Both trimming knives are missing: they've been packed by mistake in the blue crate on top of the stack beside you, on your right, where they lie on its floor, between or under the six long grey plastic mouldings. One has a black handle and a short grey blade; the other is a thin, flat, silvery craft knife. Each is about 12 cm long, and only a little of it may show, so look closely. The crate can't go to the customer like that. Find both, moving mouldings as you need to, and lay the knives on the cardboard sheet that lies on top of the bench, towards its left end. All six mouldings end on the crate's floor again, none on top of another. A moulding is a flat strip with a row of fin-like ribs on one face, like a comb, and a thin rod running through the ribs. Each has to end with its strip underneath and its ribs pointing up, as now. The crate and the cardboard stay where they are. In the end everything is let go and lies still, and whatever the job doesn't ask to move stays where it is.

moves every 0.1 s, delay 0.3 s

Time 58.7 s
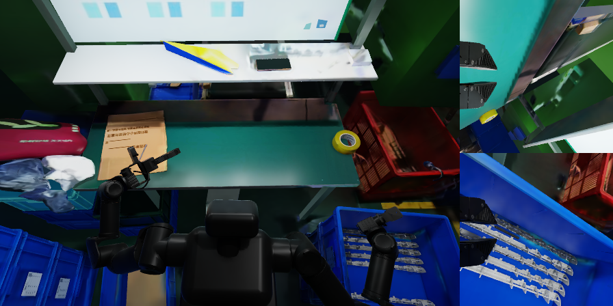C559 R671802318540591514535499406023e611739236 L441755404576519562551422462019e388759285

R521523494498510500500 L534491496499504487505
R518522495498508500500 L532493496499504489500
R518523497499508500500 L531492496498503489500
R518525498500509501500 L534490496498504487500
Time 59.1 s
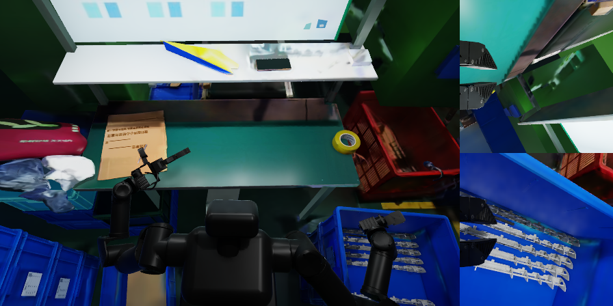C559 R679811314543590505523494403023e613741240 L454752403581506558534414462021e394765287

R516524499500509502500 L532492496499504488500
R516524501501509502500 L531491496499504488500
R516525503502509502500 L532491495498504487500
R515523503501508502500 L531492496498503488500
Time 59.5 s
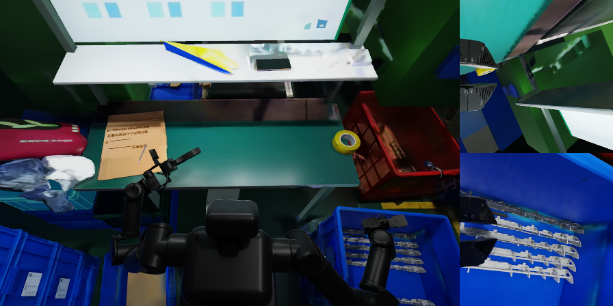C559 R686820312542591498511493401023e615744246 L467748401584493554517409462024e401770288

R509513502501504501500 L519495498499502493500
R507510503501503501500 L515496498499502495500
R508512503502504502500 L515495498499502494500
R507511504502504502500 L516497498499502494500
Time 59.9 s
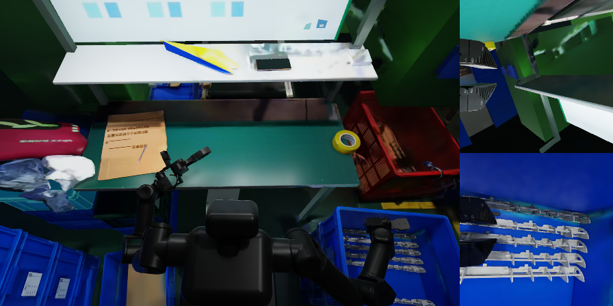C559 R691830313538592496500496400023e617746254 L479745399584481550500407464024e410775289

R505509503501504501500 L512497499499501495500
R504507503501503501500 L509498499499501496500
R504506503 L508499499499501497500
R504505502501502500500 L507499500500501497500
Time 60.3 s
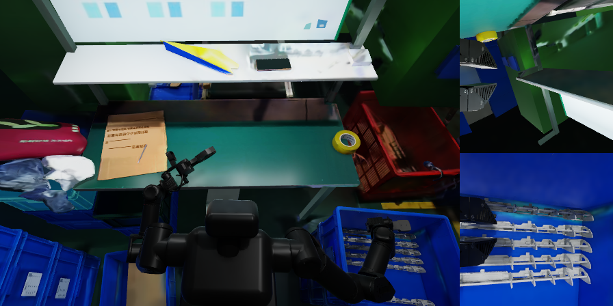C559 R694834314536593496495498400023e618747258 L484743398584475548493407464024e414777289

R503505502 L507499500500501497500
R503505501501502501500 L506499500499500497500
R504505501 L506499500499500497500
R503502502 L505500499
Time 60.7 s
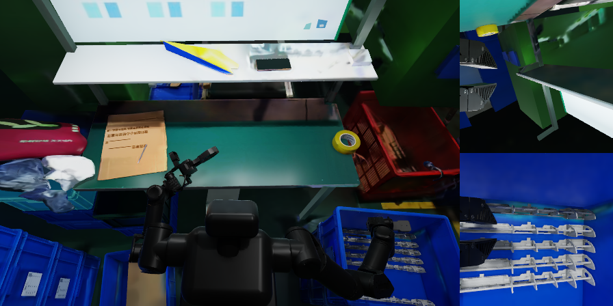C559 R695837315535594496492499400023e618748261 L487742398584472547488407464024e416778289

L503501500
Le495498500
Le495498500
L501501499
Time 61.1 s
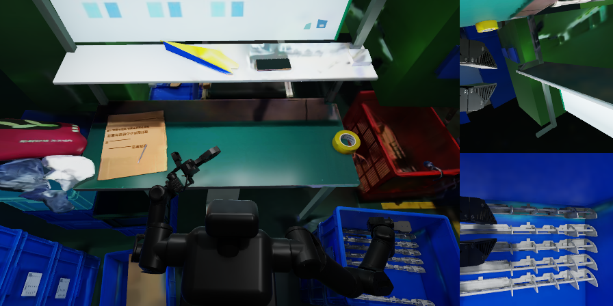C559 R696838316534594497491500400023e619748262 L489741398583470547486407465024e418778289

hold
hold
hold
hold
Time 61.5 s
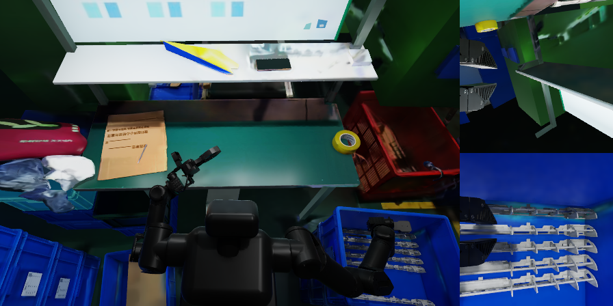C559 R696838316534594497491500400023e619748264 L489741398583469547486407465024e417778290

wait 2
R504514500
R508528500
R509533499
R511532500
R506518501500501500477
R500505501500501500477
R500500502500501500485
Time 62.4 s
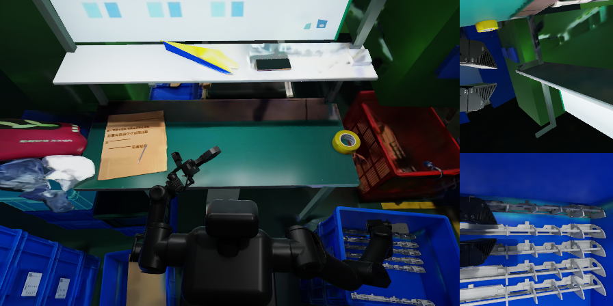C559 R699849315535594497491500400023e620749270 L489741398583469547486407465024e417778289

R500500501500500500495
R500500501500500500495
R500500500500500500495
R500484500
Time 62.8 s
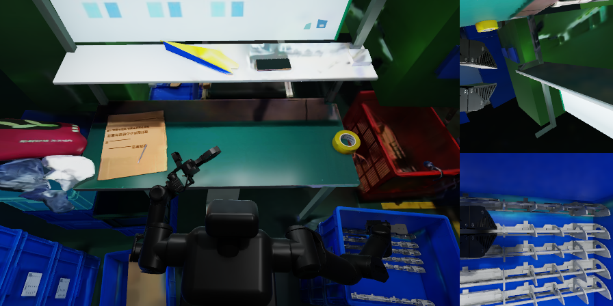C559 R700852316534594496490500400005e620749274 L489741398583469547486407465024e417778289

R500467500
R502459501
R502459500
R502476500
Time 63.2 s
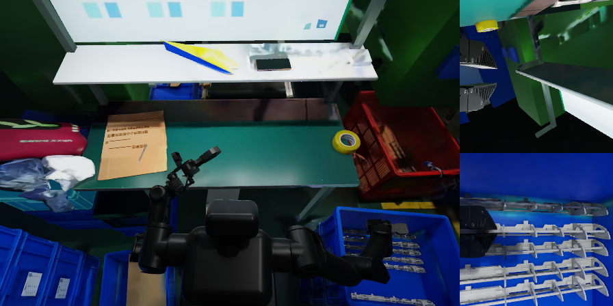C559 R700848315534594495490499401005e620748272 L489741398583469547486407465024e417778289

R501492501
hold
hold
hold
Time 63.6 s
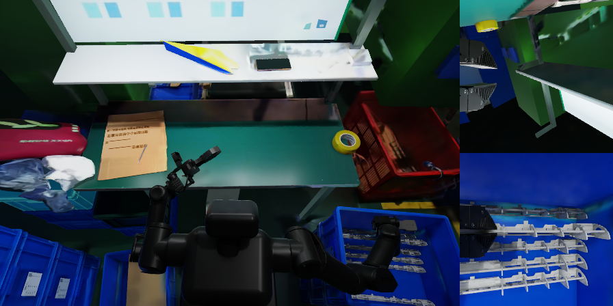C559 R700835315535594496490499400005e621745265 L489741398583469547486407465024e417778289

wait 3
R499500485
R498500470
R497501461
R497500462
R497500463
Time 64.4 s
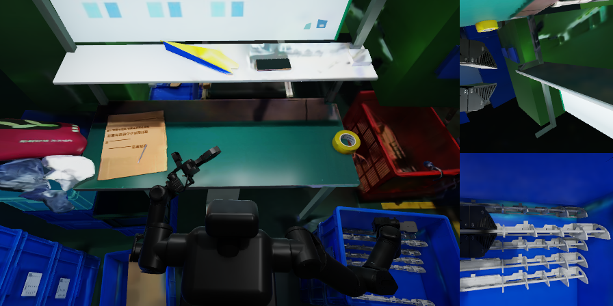C559 R700835312534594497490500400005e620745262 L489741398583469547486407465024e417778289

R497500463
R497500462
R498499462
R498499462
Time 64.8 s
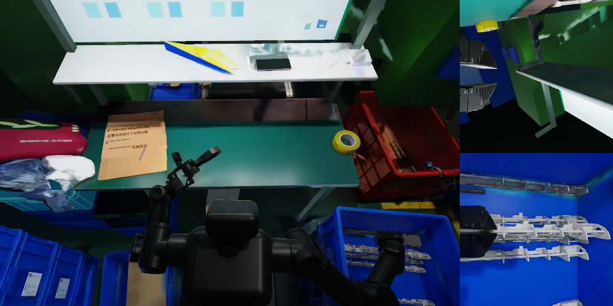C559 R698835298534594497490500400005e617744250 L489741398583469547486407465024e417778289

R498506464
R498513465
R497512472
R498521484
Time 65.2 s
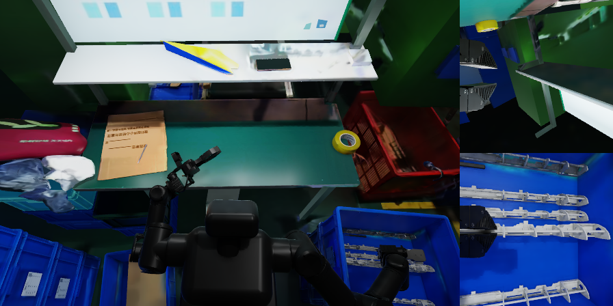C559 R697836283534594497490500400005e613742242 L489741398583469547486407465024e417778289

R500531495
R499537500
R499525501
R499513501
